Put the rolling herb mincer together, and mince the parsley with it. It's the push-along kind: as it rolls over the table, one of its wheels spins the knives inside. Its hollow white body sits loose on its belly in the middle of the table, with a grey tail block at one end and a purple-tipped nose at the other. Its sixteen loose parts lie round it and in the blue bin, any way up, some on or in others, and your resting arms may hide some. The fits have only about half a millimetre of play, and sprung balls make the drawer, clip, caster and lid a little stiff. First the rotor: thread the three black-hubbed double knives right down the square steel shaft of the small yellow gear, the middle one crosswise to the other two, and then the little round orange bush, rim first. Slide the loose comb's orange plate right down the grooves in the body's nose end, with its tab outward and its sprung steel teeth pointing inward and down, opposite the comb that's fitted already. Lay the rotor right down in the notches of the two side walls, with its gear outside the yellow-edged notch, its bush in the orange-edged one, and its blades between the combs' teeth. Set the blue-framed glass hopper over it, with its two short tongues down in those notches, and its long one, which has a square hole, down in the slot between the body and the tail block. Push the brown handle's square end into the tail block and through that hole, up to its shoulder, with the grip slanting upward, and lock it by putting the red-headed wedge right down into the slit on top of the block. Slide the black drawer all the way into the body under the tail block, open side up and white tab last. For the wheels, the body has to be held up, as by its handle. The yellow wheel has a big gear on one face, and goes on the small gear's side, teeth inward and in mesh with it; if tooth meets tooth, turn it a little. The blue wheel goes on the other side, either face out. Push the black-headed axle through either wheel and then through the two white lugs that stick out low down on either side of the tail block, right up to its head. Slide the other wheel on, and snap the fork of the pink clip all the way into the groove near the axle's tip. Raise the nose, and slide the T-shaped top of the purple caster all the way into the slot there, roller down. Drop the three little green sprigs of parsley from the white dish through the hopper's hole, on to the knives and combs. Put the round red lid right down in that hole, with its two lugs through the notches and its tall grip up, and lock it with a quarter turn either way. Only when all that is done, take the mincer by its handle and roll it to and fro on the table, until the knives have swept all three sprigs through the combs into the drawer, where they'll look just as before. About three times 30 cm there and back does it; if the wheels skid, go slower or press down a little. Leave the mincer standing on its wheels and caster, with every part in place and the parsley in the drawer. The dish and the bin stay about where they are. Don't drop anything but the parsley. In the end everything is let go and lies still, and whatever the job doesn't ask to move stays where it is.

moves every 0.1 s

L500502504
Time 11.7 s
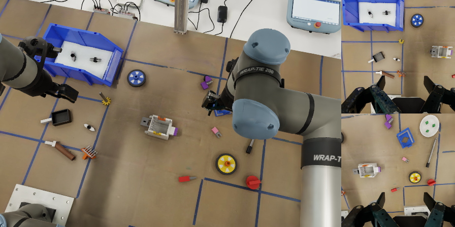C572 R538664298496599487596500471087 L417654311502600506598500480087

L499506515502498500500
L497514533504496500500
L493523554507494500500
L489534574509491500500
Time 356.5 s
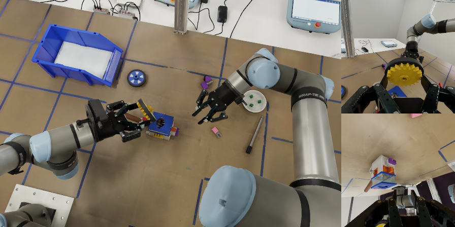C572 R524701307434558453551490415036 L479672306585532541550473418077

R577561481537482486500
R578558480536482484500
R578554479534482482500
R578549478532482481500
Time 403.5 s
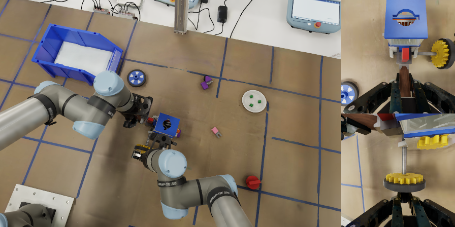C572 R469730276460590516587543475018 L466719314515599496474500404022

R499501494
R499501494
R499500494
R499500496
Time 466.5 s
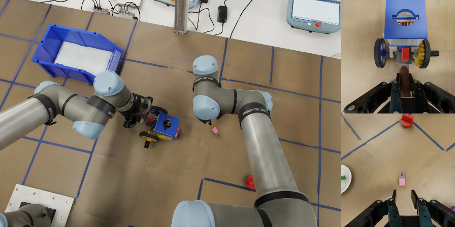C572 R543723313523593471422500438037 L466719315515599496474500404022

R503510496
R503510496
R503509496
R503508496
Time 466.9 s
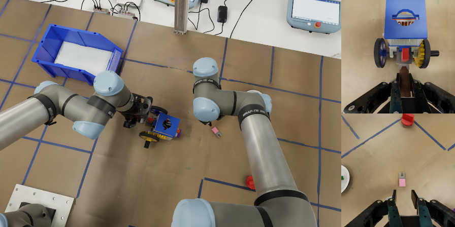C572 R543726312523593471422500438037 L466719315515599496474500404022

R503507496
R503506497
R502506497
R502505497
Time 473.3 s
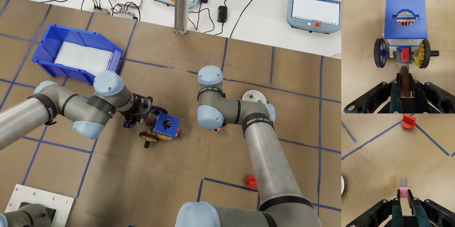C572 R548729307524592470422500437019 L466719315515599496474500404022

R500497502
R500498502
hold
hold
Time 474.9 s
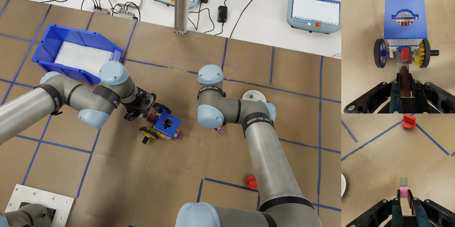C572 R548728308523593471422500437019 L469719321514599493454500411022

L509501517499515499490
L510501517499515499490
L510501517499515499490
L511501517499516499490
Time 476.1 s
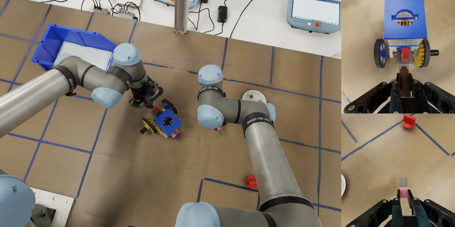C572 R548728307523593470422500437019 L475720331512598486427500432022

L509501507500509499490
L509501507500509499490
L508501506500508500490
L507501506500507500490
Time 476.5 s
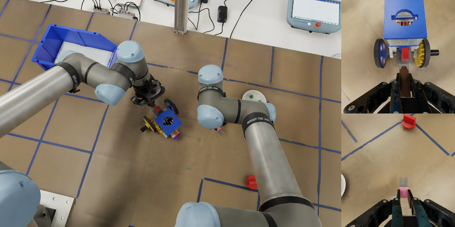C572 R548728307523593470422500437019 L477720333512598485422500437022

L506501506499507500490
L506501505499506500490
L505501505499506500490
L505501504500505500490
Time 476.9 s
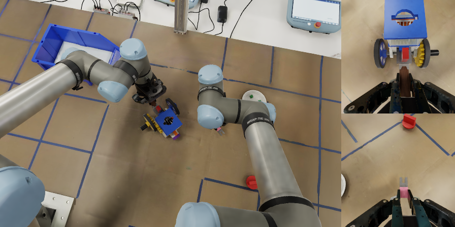C572 R548728307523593470422500437019 L479720334511598484419500441022

L505501504500505500490
L504501503500504500490
L503501503500503500490
L503501503500503500490
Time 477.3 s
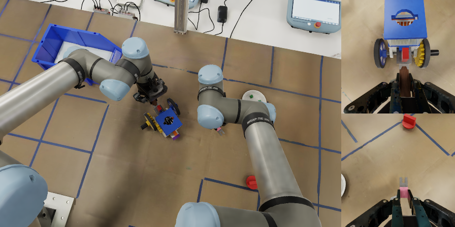C572 R548728307523593470422500437019 L480720335511598484417500444022

L503501503500503500490
L503501503500503500490
L503501503500503500490
L503501503500503500490
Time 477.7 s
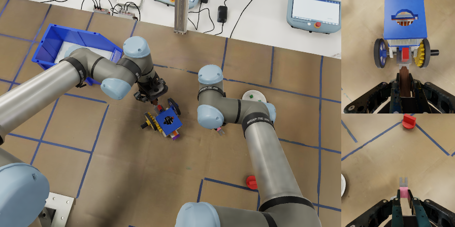C572 R548728307523593470422500437019 L480720335510598483416500446022

L503501503500503500490
L503501503500504499490
L503500503500504499490
L503500503500503500490
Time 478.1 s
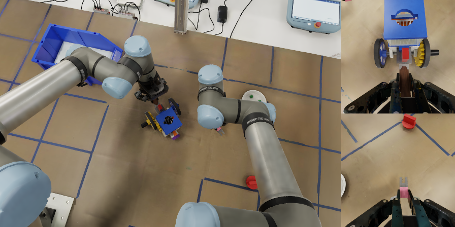C572 R548728307523593470422500437019 L481720336510598483414500448022

L502500502
L502500502
hold
hold
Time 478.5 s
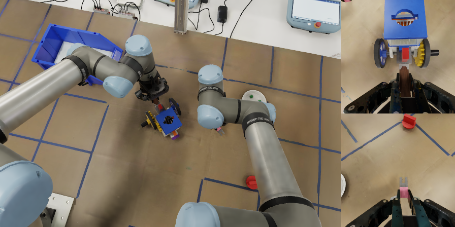C572 R548728307523593470422500437019 L482720336510598483414500450022

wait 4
R499500500
R498501500499498502490
R495502500498496505490
R492503500496492509490
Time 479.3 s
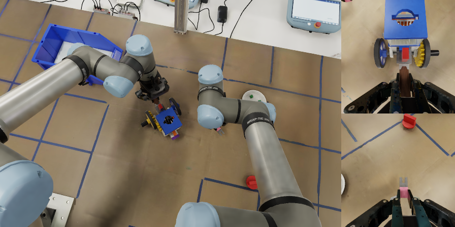C572 R547728307522593470423498436019 L482720336510598483414500450022

R488504501494489513490
R485506502492486516490
R482506502491483520490
R478506503490481524490
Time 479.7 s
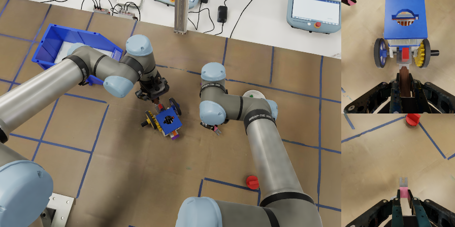C572 R544729308514593466431485429019 L482720336510598483414500450022

R476505504490478527490
R473504505491477530490
R470502506492475533490
R468500507493474536490
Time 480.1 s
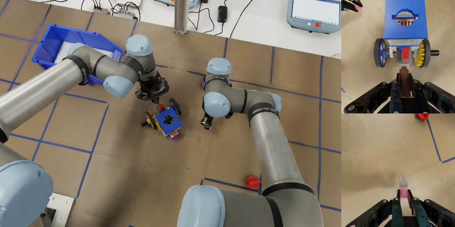C572 R537730309499592460452464420019 L482720336510598483414500450022

R467498508495474539490
R466495510497474541490
R466492512499474542490
R466489514502475543490
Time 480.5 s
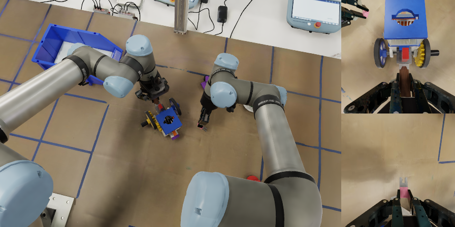C572 R529729311478586454485451414019 L482720336510598483414500450022

R466486517505477543490
R467484519507478544490
R469482521510480543490
R471480523512482542490
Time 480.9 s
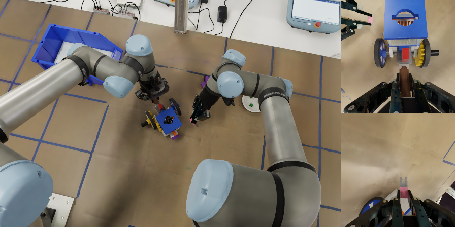C572 R521726315457577452519456413019 L482721336510598483414500450022

R473479525514485541490
R476478527515487539490
R479478528516489537490
R482479528517491534490
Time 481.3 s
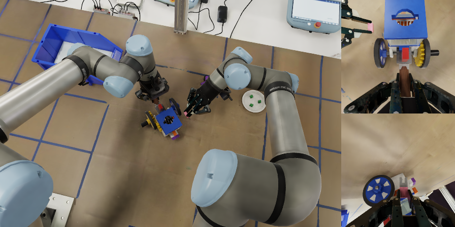C572 R515721321439565454542476412019 L482720336510598483414500450022

R484479528517493531490
R487481527517495528490
R489482525516496525490
R492484523514497522490
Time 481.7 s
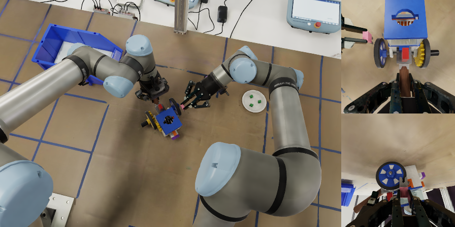C572 R511716327427554459549500413019 L482720336510598483414500450022

R494487520512498518490
R496490516510499514490
R497493512507500510490
R498496508505500506490
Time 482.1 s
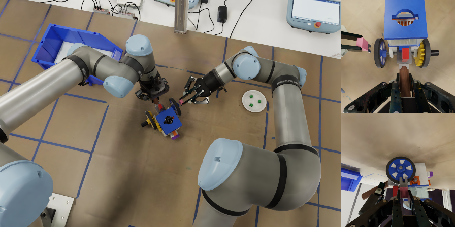C572 R510713331421548462549513414019 L482720336510598483414500450022

R499498505503500503490
R500499503
hold
hold
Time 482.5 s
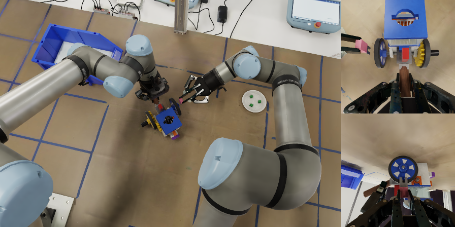C572 R509713332420547463549516414019 L482720336510598483414500450022

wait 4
R500504500
R499507500499500501490
R499508500
R499510501
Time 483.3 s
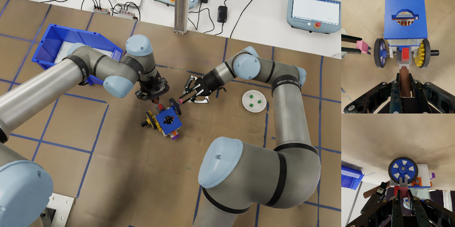C572 R509714332420547463549516414019 L482720336510598483414500450022

R499510501
R499510501499499501490
R499510501
R499509501
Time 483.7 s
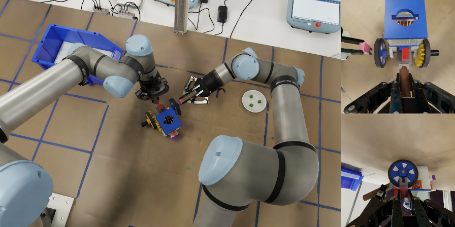C572 R509716333420546462549516414019 L482720336510598483414500450022

R499509500
R499508500499499501490
R498506500
R497504499
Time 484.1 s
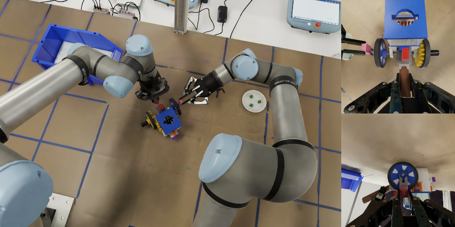C572 R509718333419545462549516414019 L482720336510598483414500450022

R496502498
R495501498
R495501497
R494501497
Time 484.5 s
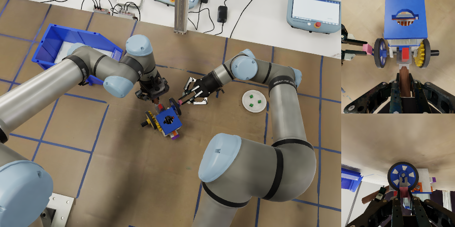C572 R509719332419545461550515415019 L482720336510598483414500450022

R495500497
R495500497
R495499497
R496499498
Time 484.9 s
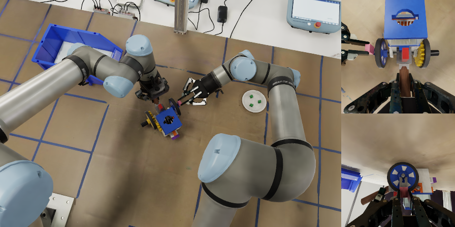C572 R508719332419545461550515415019 L482720336510598483414500450022

R496499498
R496498498
R496498498
R495498497
R495499497
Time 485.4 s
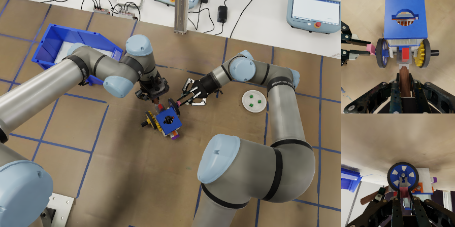C572 R507719332419545461550515415019 L482720336510598483414500450022

R496499497
R497499498
R499499499
hold
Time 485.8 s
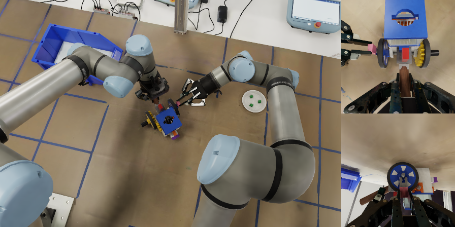C572 R507719331419545461550515415019 L482720336510598483414500450022

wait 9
R500500501 L500501500499500499490
R500501501 L500502500
R500501501499500500490 L500503501498500499490
R500501501498500499490 L500504501
R500502502 L499505501497500499490
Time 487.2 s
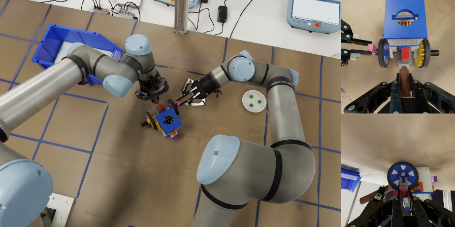C572 R507719331420545461550515415019 L482721336510598482414500450022

R500503501 L499505501
R500502501498500499490 L499505501497500498490
R500502501 L500505501497500498490
R500501501498500499490 L500504500
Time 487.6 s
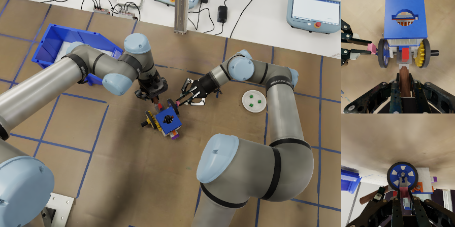C572 R507719332420545460550513414019 L481721337512597480414500450022

R499502501 L500504500
R499502501497500499490 L500503500
L500502500
hold
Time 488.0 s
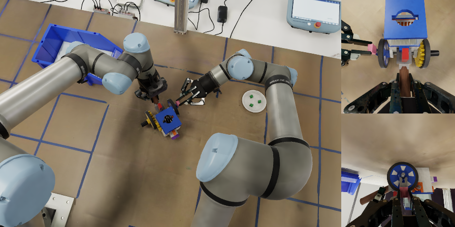C572 R506720332420545459550511414019 L481722337513597479414500450022

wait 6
R500501500
R500502500
R500503500
R500503500
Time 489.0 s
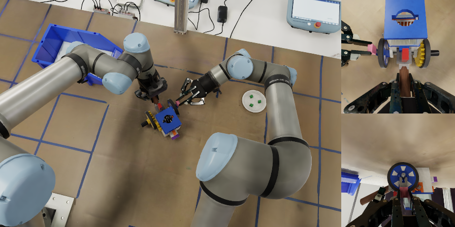C572 R506720332420544459550510414019 L481722337512597479414500450022

R500504500
R500504500
R500504500
R500504500
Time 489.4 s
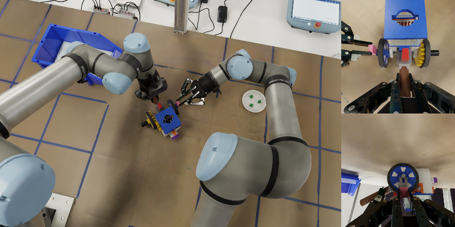C572 R506721332420544459550510414019 L481722337512597479414500450022

R500504500
R499503500
R499502500
hold
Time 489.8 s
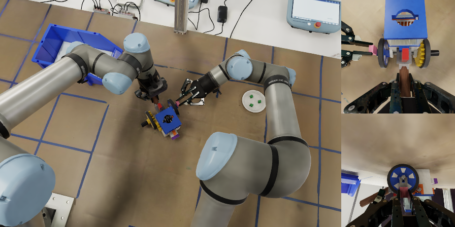C572 R506721332420544459550510414019 L481722337512597479414500450022

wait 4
R500500500
R500501500
R500502500
R500503500
R500504500
R500505500
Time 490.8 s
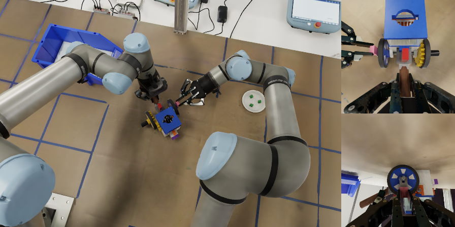C572 R506722332420544459550510414019 L481722337513597479414500450022

R500504500
R500504501
R500504501
R500504501
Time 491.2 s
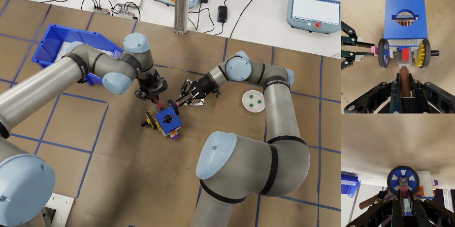C572 R506723332420544459550510414019 L481722337513597479414500450022

R500504501
R500503501
R500502501
hold
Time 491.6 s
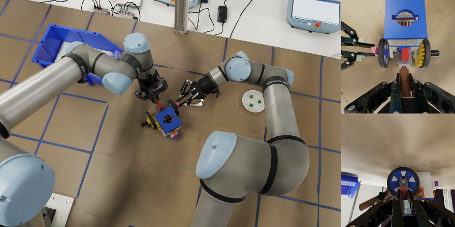C572 R506724332420544459550510414019 L481722337513597479414500450022

hold
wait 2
R500501500501500500520
R500501500501501500520
R500501500501501500520
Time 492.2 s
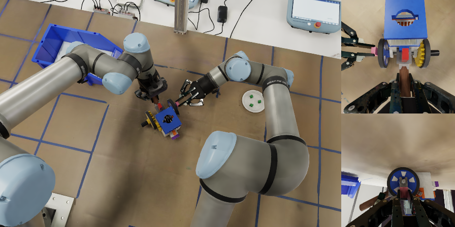C572 R506724333420544459550510414023 L481722337512597479414500450022

R501500499500500500520
R501499499500500500513
R501498499
R501498500
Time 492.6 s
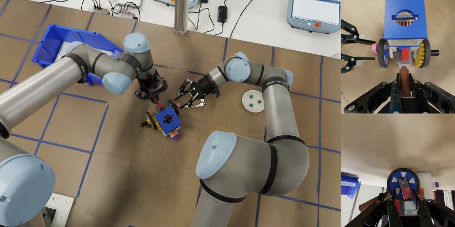C572 R506724332420545459550510414039 L481722337512597479414500450022

hold
hold
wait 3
R504498502
R507497503
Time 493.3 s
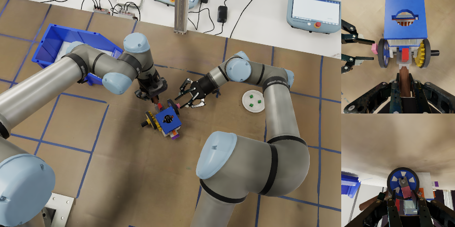C572 R506724332420545459550511414039 L481722337513597479414500450022

R509495505
R510495505
R510496505
R510497504
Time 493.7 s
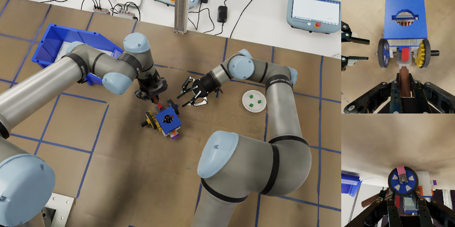C572 R509722334420545459550511414039 L481722337513597479414500450022

R509497504
R508498504
R508498504
R507499503
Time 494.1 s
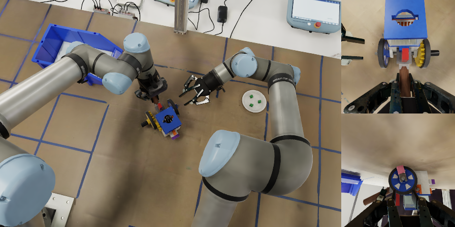C572 R511721335420545459550511414039 L481722337513597479414500450022

R506499503
R505500502
R505500502
R504500502
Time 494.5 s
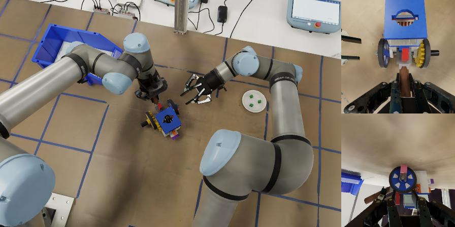C572 R512720336420545459550511414039 L481722337513597479414500450022

R504500502
R504500501
R503500501
R503501501
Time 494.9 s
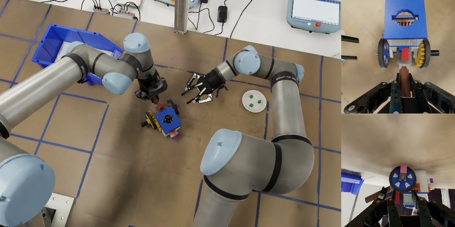C572 R513719336420545459550511414039 L481722337513597479414500450022

R503501501
R503501501
R503501501
R503501501
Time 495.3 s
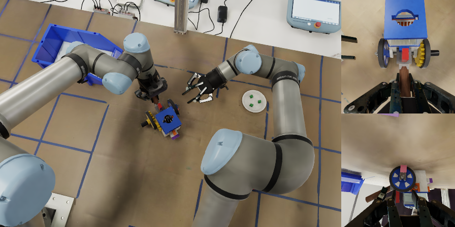C572 R514719336420545459550511414039 L481722337512597479414500450022

R503501501
R503500501
R503500501
R502501501
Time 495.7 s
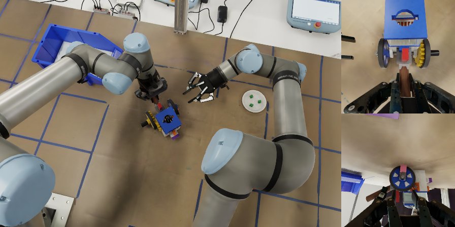C572 R515719337420545459550511414039 L481722337512597479414500450022

R502502501
R501502500
R500502500
R500502500
R500503500
R500503500
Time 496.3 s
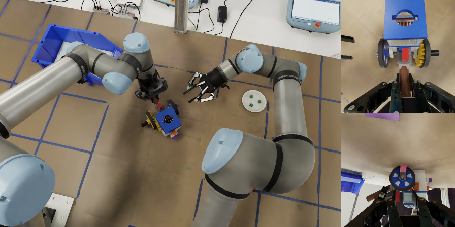C572 R515719337420545459550511414039 L481722337512597479414500450022

R500502500
hold
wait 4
R500501499500500499500
R502506499501498495500
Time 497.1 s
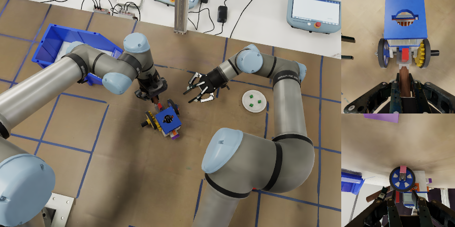C572 R515719337420545459550510414039 L481722337512597479414500450022

R505513498503496490500
R508521498505494483500
R512527501507493476500
R518533506509493469500
